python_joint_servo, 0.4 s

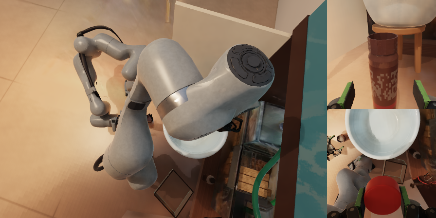R joints 21 -7 2 -43 0 36 -35, 265 -192 765, 1 1 -100, 84 -54 1, 54. L joints -33 -80 -113 -145 -7 113 -111, 14 -28 167, 100 -2 -5, -2 -100 0, 88. Camera 137 -314 1310, 1 30 -95, 100 -5 0
right.servo_j([0.360, -0.129, 0.027, -0.746, 0.003, 0.627, -0.604])
right.gripper.move(0.054)
left.servo_j([-0.583, -1.391, -1.971, -2.529, -0.130, 1.972, -1.942])
left.gripper.move(0.088)

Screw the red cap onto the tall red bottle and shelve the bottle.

right.servo_j([0.360, -0.129, 0.027, -0.747, 0.003, 0.625, -0.604])
right.gripper.move(0.014)
left.servo_j([-0.547, -1.399, -1.999, -2.587, -0.133, 2.062, -1.945])
left.gripper.move(0.087)
